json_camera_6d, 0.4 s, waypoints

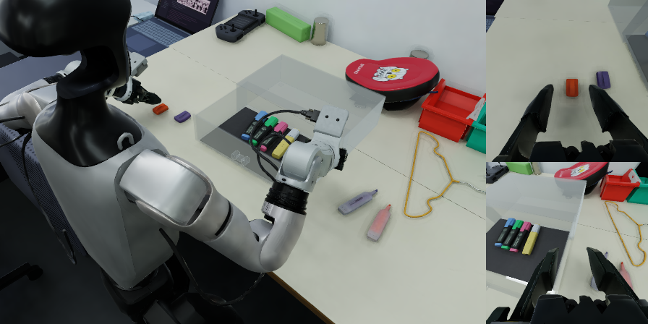R 179 -24 817, 37 -13 92, 90 29 -32, 42. L -241 -173 1048, 52 4 85, 75 45 -48, 52. Camera 667, 0 -71 -70
{"right": {"position": [0.179, -0.024, 0.817], "rotation": [0.227, -0.946, -0.229, 0.899, 0.294, -0.323], "gripper": 0.042}, "left": {"position": [-0.241, -0.173, 1.048], "rotation": [0.408, -0.891, -0.201, 0.753, 0.453, -0.478], "gripper": 0.052}}

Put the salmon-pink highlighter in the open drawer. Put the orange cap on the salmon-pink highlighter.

{"right": {"position": [0.264, 0.054, 0.767], "rotation": [0.462, -0.880, -0.108, 0.781, 0.462, -0.421], "gripper": 0.050}, "left": {"position": [-0.241, -0.172, 1.047], "rotation": [0.407, -0.891, -0.200, 0.752, 0.452, -0.479], "gripper": 0.051}}
